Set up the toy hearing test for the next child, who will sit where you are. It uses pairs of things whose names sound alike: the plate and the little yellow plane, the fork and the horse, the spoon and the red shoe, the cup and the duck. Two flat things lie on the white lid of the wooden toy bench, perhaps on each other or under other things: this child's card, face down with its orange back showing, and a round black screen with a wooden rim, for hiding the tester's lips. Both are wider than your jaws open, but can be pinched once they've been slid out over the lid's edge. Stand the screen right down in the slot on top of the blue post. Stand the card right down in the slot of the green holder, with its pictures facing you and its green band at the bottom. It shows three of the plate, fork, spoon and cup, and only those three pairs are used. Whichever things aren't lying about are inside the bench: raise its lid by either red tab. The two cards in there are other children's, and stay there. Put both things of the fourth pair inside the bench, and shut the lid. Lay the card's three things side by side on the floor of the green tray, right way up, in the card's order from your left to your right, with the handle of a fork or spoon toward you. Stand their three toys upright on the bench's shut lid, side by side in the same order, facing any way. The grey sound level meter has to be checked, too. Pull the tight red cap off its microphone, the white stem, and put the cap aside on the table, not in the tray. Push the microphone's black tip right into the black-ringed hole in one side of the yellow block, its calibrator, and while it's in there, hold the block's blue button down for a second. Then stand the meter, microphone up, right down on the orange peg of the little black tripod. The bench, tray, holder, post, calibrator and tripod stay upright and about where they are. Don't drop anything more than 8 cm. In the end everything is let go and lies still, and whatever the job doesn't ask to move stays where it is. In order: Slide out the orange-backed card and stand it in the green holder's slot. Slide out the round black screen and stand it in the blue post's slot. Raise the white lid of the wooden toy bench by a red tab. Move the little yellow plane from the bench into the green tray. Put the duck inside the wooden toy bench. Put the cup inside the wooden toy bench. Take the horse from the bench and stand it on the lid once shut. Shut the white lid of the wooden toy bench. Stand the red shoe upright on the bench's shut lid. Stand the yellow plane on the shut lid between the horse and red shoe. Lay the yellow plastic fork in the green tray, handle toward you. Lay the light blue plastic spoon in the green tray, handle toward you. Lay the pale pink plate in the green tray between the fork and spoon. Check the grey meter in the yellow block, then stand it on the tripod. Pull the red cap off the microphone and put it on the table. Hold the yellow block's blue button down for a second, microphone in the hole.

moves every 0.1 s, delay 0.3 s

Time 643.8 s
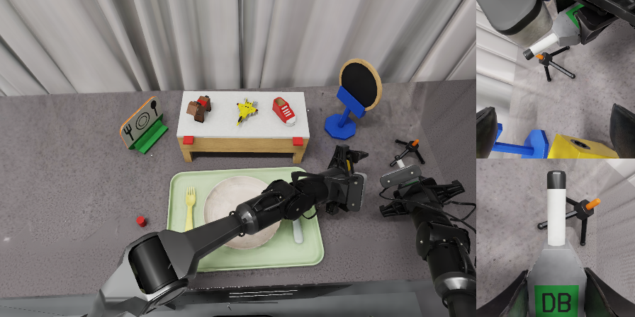C558 R597654329530553579581442508038 L566650332582531548501583445087

R512470520525508511490 L506476501514502492500
R513471525525507512490 L505475500512502493500
R514471528525507511490 L504475500511502494500
R516467533525506510490 L504475500511502494500
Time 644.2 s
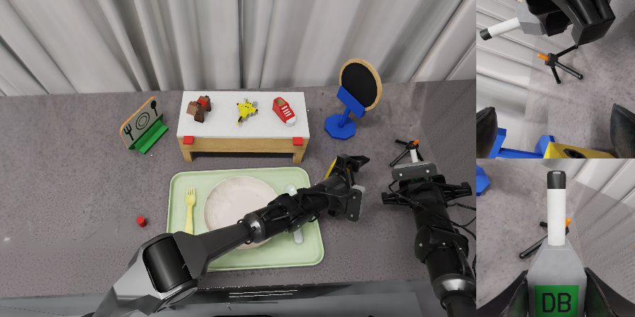C558 R600648333533538586588453487038 L568654333583523551504588453087

R518463537527506510490 L504476500511502494500
R519461540528505510490 L504477500510502494500
R518461542527504509490 L503481500508502495500
R513465532522503506490 L502486500505501496500
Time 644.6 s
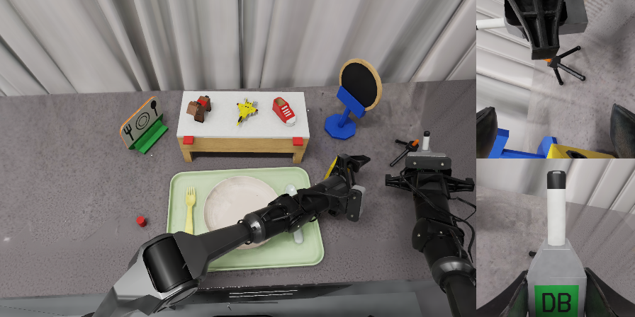C558 R604644342535526590591469473038 L568652333584521551505590456087

R513465530522502505490 L501491500503500497500
R512465530521502504490 L500495501
R511465529521501503490 L500497501
R509465524519501502490 L500499500
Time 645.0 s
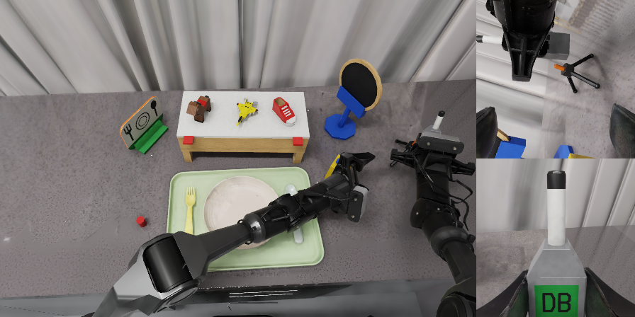C558 R609641352538515591592484465038 L569649333585515551507592461087

R507466519518501501490
R503468512515501500490
R500469506513500498490
R498470502511500497490
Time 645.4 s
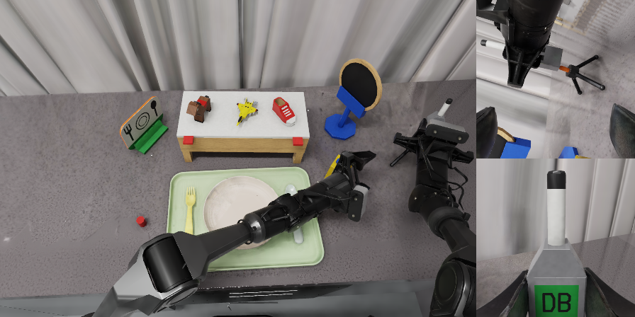C558 R613639361539506592592495461038 L569648333585513551508592462087

R498470501510500497490
R498470501510500497490
R498470501510500497490
R498474500508500497490
